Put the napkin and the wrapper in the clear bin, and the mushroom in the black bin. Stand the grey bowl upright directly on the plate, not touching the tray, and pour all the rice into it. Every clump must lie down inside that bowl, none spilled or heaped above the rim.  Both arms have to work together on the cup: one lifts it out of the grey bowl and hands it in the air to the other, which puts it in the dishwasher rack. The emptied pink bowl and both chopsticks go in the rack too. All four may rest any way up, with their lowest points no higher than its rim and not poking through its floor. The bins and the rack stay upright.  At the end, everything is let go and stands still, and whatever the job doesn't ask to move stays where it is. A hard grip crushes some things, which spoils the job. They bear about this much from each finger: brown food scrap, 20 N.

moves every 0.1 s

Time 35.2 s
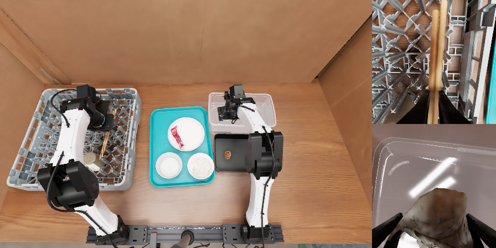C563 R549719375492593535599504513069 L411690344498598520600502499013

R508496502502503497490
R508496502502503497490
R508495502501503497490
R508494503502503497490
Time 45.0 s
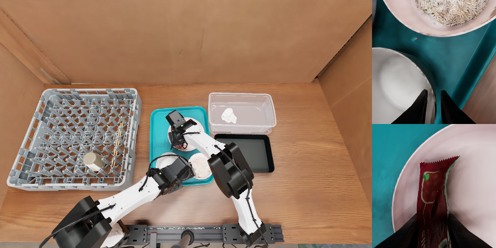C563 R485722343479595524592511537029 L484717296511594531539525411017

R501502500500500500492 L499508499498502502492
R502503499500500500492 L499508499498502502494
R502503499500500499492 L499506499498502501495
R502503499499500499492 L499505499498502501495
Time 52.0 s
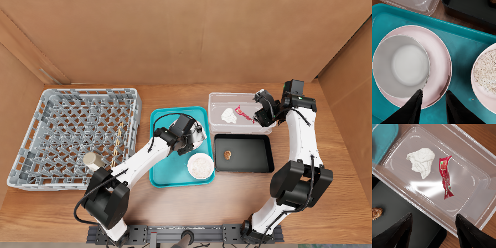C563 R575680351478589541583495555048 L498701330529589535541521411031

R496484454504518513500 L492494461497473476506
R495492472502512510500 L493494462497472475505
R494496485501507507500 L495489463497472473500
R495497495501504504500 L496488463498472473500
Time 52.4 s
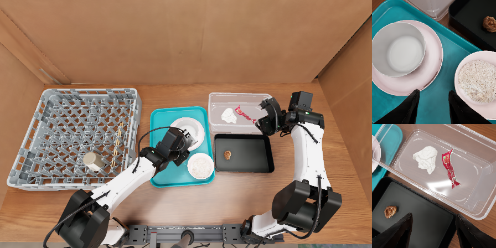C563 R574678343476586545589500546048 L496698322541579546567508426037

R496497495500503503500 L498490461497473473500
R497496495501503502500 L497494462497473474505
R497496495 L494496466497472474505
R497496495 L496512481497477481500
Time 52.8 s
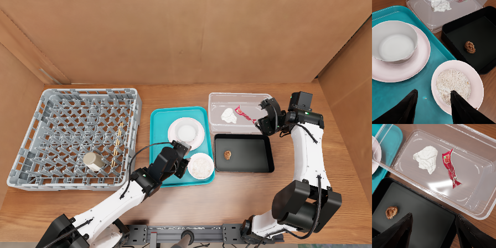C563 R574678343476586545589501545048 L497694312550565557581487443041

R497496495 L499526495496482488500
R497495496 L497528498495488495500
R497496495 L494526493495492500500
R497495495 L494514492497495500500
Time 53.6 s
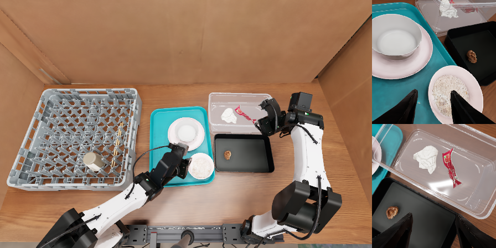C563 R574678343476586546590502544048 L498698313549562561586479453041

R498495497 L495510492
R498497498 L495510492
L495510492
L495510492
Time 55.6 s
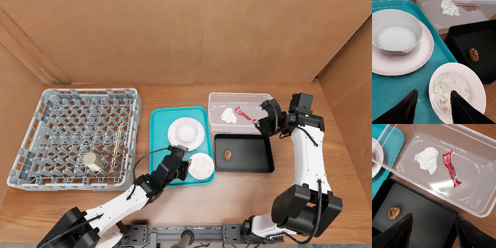C563 R574677342476585547590502543048 L498701313549561562586478454041

L511538508
L508545508496499504500
L507537509497499503500
L508530510
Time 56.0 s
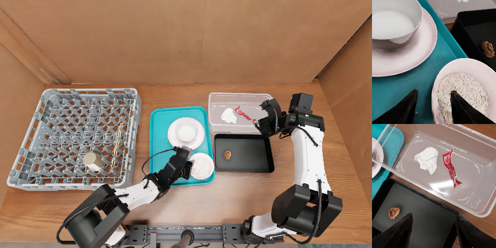C563 R574677342476585547590502543048 L501714315547564561587479455041

L507515508500500500489
L506504507501500500489
L505498506501500499484
L505498506501500500490
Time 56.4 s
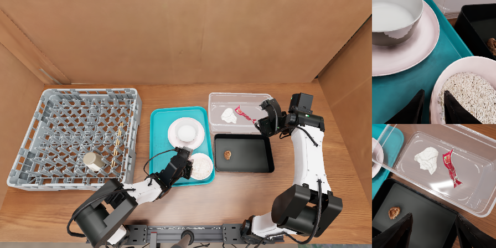C563 R574677342476585547590502543048 L502717316547564561587479455023

L505498505501500500488
L504499505501500500492
L504499505501500500492
L504499505500500500495
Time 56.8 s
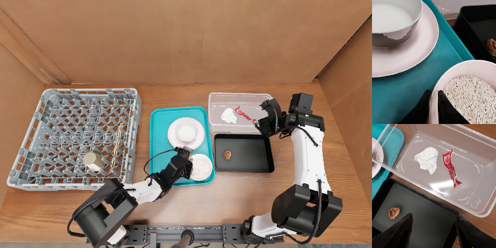C563 R574677342476585547590502543048 L502717316547564561587479455011

L504500505500500500495
L504500505
L504500505500500500491
L503501504500500500492
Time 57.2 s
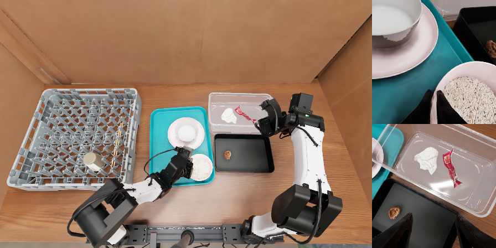C563 R574677342476585547590502543048 L502716316547563561587479455008

L504490506503500499492
L505479507505500497493
L503463508506500495493
L501447510508500494493
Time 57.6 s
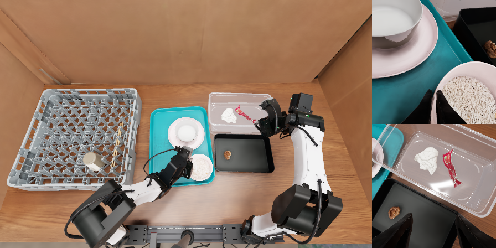C563 R574677342476585547590502543048 L502714316547563561587479455008

L490435514506501497493
L480432516502502501493
L477434535505507504494
L482434550511513504494
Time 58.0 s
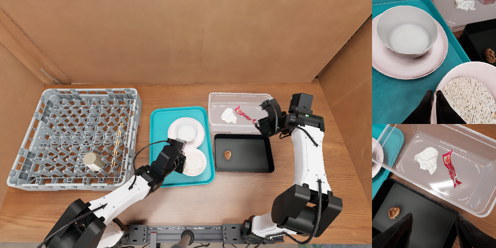C563 R574677342476585547590502543048 L492700321542568560589483457007

L485443559514519507494
L486453560515523510494
L488464561514525512494
L488469560514526513494
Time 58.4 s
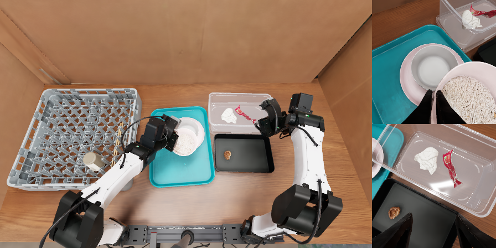C563 R574677342476585547590502543048 L485689340543568560582498444007

L491471561515527512494
L493471562516527512494
L495477562516526512494
L496482562515525512494
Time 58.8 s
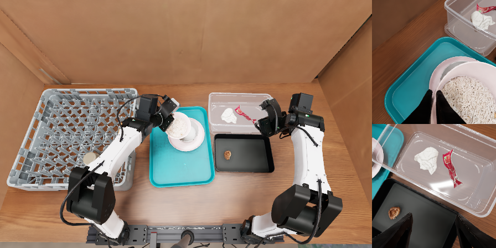C563 R574677342476585547590502543048 L481685360545569557568515428007

L498488561515524512494
L499491560515523511494
L501494554514521510494
L502496548513519508494
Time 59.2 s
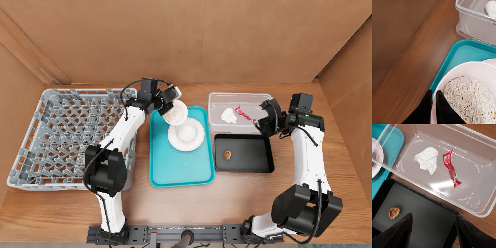C563 R574677342476585547590502543048 L481687379547569555551530419007

L502493531510514505494
L501490517507510502494
L500487508505506499494
L500484507505505498494
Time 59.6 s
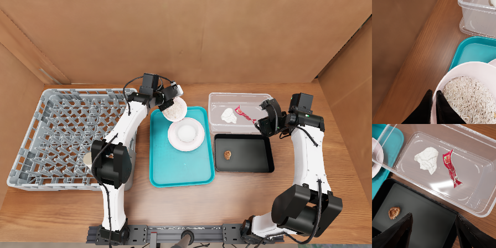C563 R574677342476585547590502543048 L482689383547569554543535417007

L499487506504504497494
L499487506504503497494
L499487506503503497494
L499487506503503497494
L499487506503503497494
L499487506503503497494
L498488506503503497494
L498488506503503497494
L498488506503503497494
L498488506503502497494
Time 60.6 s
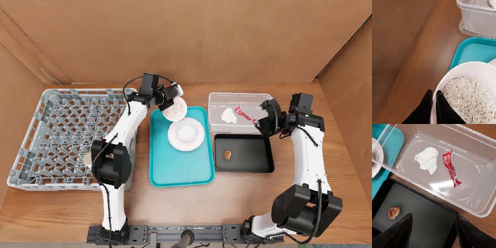C563 R574677342476585547590502543048 L482688383548569554542536417007

L498488506503502497494
L499491505502502498494
L500491504502502498494
L500492504502502498494
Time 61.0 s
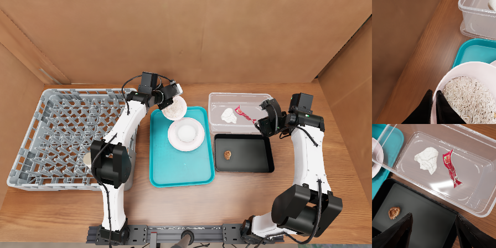C563 R574677342476585547590502543048 L482687384549568555542537417007

L500494503502502498494
L500494503502502498494
L499494503
L499495503
L499495503
L499495503
L499495503
L501494502504500503494
L503494500507499507494
L504494497509498512494
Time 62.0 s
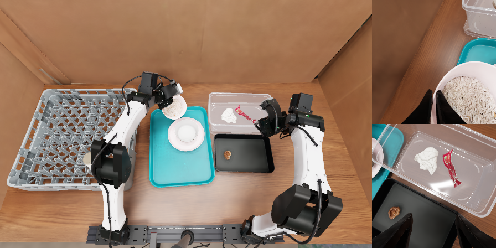C563 R574677342476585547590502543048 L481688385546568557542540419007

L506494492510498516494
L509483489513499517494
L508471490517499516494
L506466489520499515494
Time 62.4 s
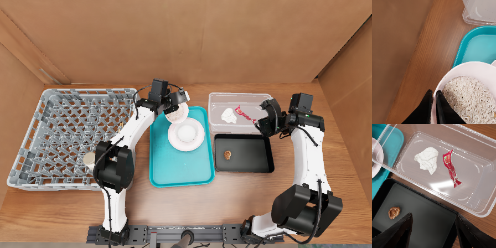C563 R574677342476585547590502543048 L485691382536568564535554423007

L505468488520499514494
L505474486519500514494
L505478485519501514494
L505479484518501514494
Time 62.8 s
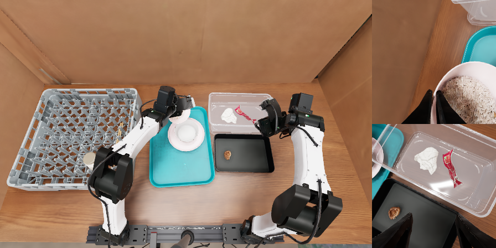C563 R574677342476585547590502543048 L489688379530559575526571434007

L505479483518501514494
L505478483519501514494
L505478482519501513494
L505481482519501513494
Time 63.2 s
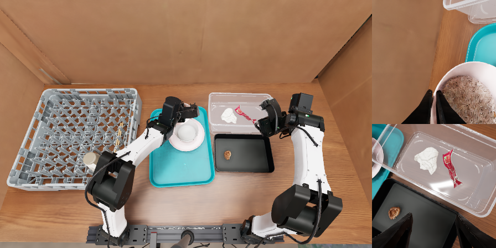C563 R574677342476585547590502543048 L492687374527547584515584448007

L505483482519500513494
L505485481519500514494
L505485480518500514494
L504486480518500514494
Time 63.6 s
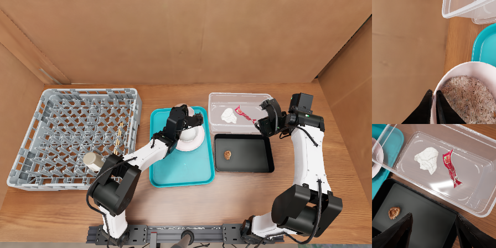C563 R574677342476585547590502543048 L496686369525532592505594466007

L504487480518500514494
L504489480518500514494
L505491480517500514494
L505497480516499514494
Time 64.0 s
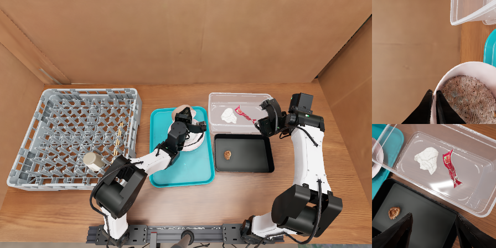C563 R574677342476585547590502543048 L499681364525513596496599488007

L505503480515499515494
L502510486508498513494
L501517487505498513494
L501512488507499511494
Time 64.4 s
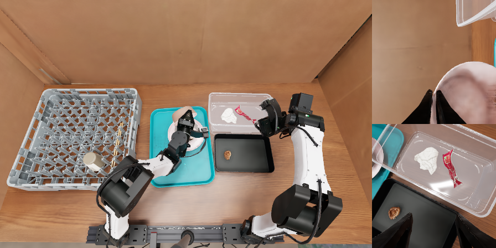C563 R574677342476585547590502543048 L501680360524501597488599502007

L503511487507499510494
L503515489504500510494
L502515490503499509494
L502513490504499508494
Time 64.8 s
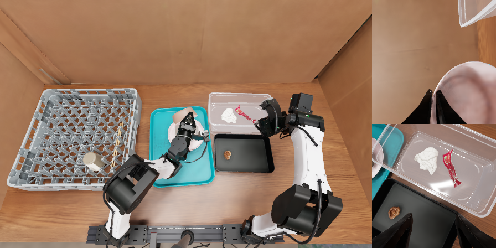C563 R574677342476585547590502543048 L502680357525493597483598511007

L503513489504500508494
L504514488504500508494
L502514491502499507494
L501512494500499506494
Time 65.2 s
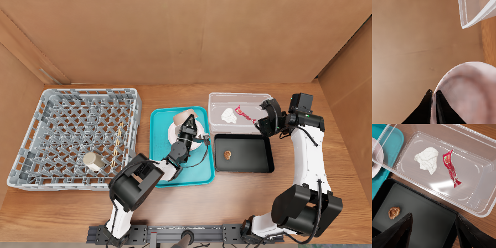C563 R574677342476585547590502543048 L503681355526489596479596517007

L499511496499499504494
L499509496499499503494
L499509496499499503494
L499509496498499503494
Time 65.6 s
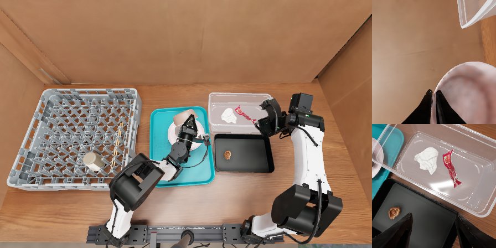C563 R574677342476585547590502543048 L503681355526489596478596517007

L499510496498499502494
L499509496
L499509496
L499510496
L499509496
L499510496
L499509496
L499509496
L499509496
L499509496
L499509496
L499508497
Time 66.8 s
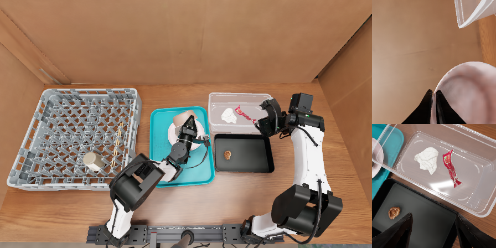C563 R574677342476585547590502543048 L503683354526490596477596516007

L500505498
L499504499
L500502500
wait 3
L501487501503500498494
L502472502506500496494
L493452504507499489494
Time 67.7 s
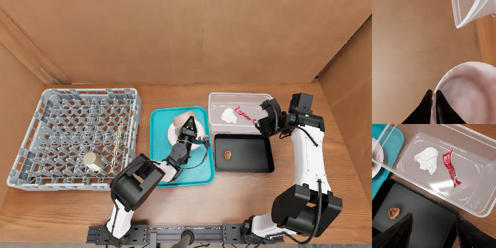C563 R574677342476585547590502543048 L503684354526491596476596516007

L484431507507497482494
L464430509501494474494
L446437510496492468494
L431452511491490464494
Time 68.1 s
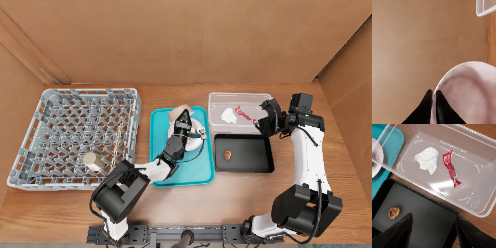C563 R574677342476585547590502543048 L494671356519493598491599509007

L428468508487490464494
L431474505486491463494
L434472504487492462494
L437471503488493461494
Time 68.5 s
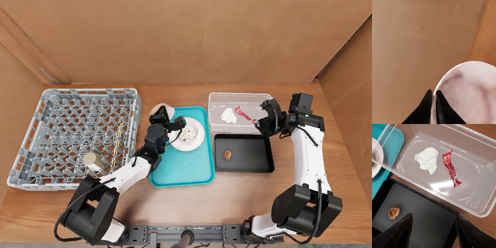C563 R574677342476585547590502543048 L470671359504515599518597485007

L440471503489493461494
L444469504491493461494
L448465505493494461494
L449466503494494462494
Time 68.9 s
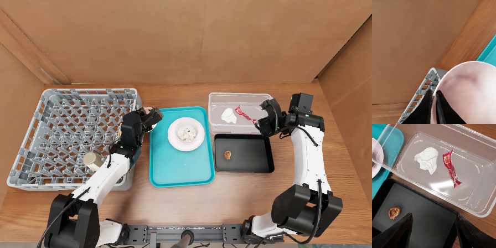C563 R574677342476585547590502543048 L447674359498537593549581468007

L450469501494494463494
L452474499493495464494
L453477498493495465494
L453479498493495466494
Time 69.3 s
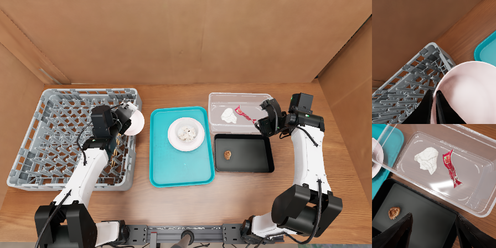C563 R574677342476585547590502543048 L427675357500554584576555464007

L454483499492495467494
L453491499490496467494
L453496499489496467494
L452495500489496468494
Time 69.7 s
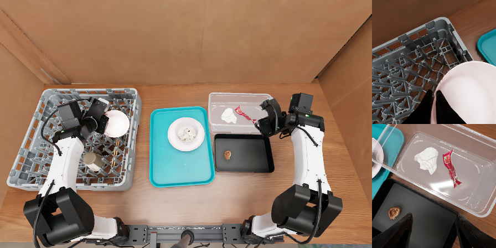C563 R574677342476585547590502543048 L407679354511570571592521466007

L451493501491496469494
L453494502493496471494
L454496502493496473494
L470502504498498481494
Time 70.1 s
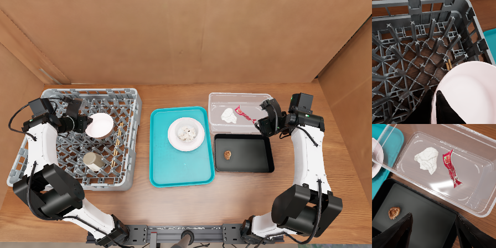C563 R574677342476585547590502543048 L390685352526578558596487475007

L482507507504500488494
L496508505506502493494
L500509505506502496494
L501515500504501496494
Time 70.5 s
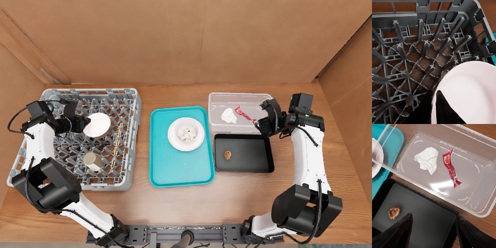C563 R574677342476585547590502543048 L387690354529575560595484474007

L502521497502501495494
L502514497501501495494
L501506497501501495494
L500502498502501496494
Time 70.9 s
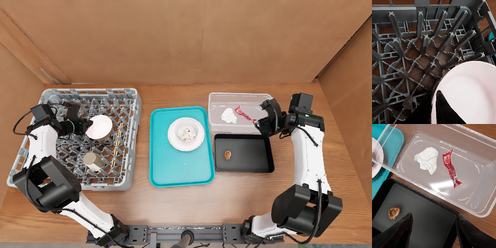C563 R574677342476585547590502543048 L388694354530575560595483474007

L500502498502501496494
L500502498502501496534
L500503497501501497534
L500503497501500497521
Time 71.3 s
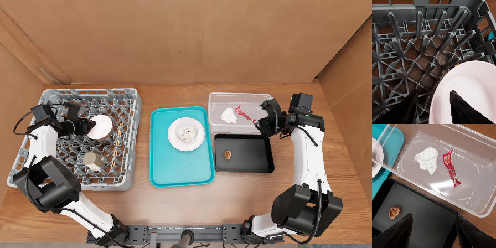C563 R574677342476585547590502543048 L388695354530574560595482474039

L500502498501500497500
L497489493501500497500
L495477490501500497500
L489458483503500498500
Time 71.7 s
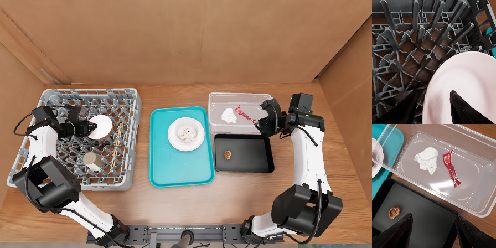C563 R574677342476585547590502543048 L389696350533577555594477475039

L480437482507500500500
L479430484509501502500
L481429487512502504500
L489443494512502504500
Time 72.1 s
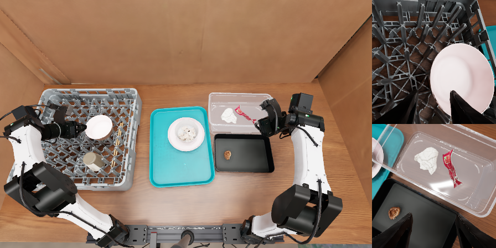C563 R574677342476585547590502543048 L383684344533577554594476477039

L495458499511502503500
L498469501509502502500
L499472500508501502500
L499472501508501502500
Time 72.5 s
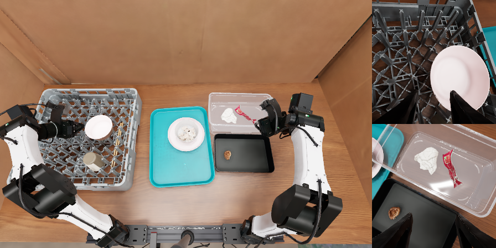C563 R574677342476585547590502543048 L383682344533576555594477475039

L499472501508501501500
L499472501508501501500
L499472501508501501500
L499472501508500501500
L498472501508500501500
L499472500508500501500
L499472500508500501500
L499472500508500501500
L499472500508500501500
L499472500508500501500
L499475500507500501500
L498483501505500501500
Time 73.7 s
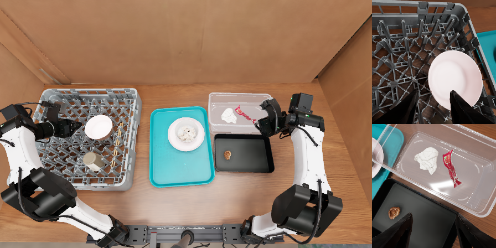C563 R574677342476585547590502543048 L382676344532573560594479474039

L499492501
hold
hold
hold
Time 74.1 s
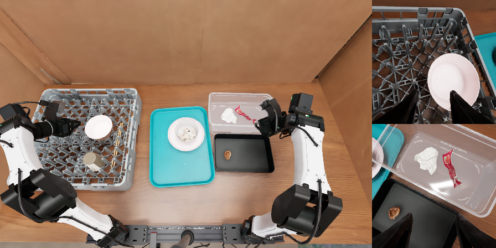C563 R574677342476585547590502543048 L382675344533572561594480474039

L499502500
hold
hold
hold
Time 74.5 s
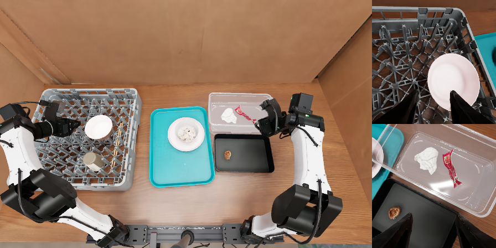C563 R574677342476585547590502543048 L382675344533572561594480474039

hold
hold
hold
hold
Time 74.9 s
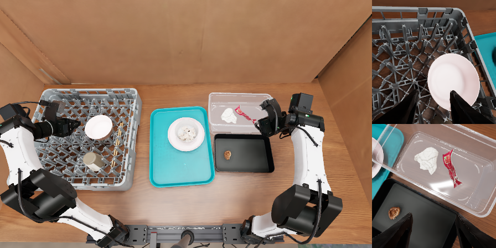C563 R574677342476585547590502543048 L382675344533572561594480474039

hold
hold
hold
hold
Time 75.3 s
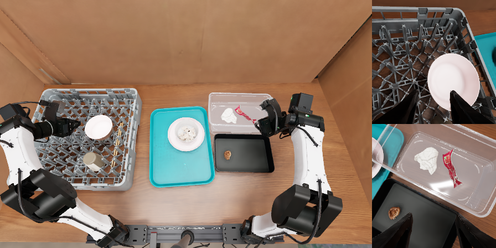C563 R574677342476585547590502543048 L382675344533572561594480474039

done
